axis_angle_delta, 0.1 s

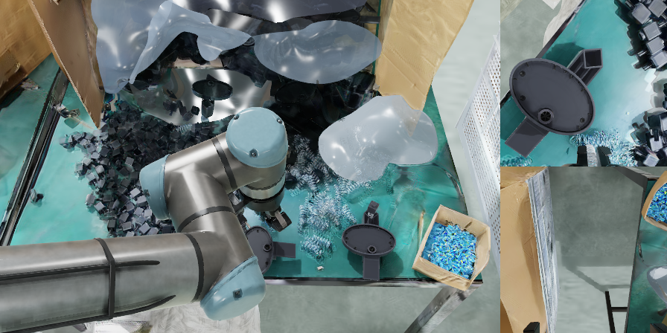R 372 -542 411, 47 -1 -88, 2 100 0, 88. L 404 26 101, 19 1 -98, 77 62 15, 11. Camera -1 -4 842, 56 7 -82, 4 -100 -5

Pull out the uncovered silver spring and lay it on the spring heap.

left position: 2.4 -6.1 -0.2; rotation: -0.27 -0.38 0.88 21.5; gripper: 0.0
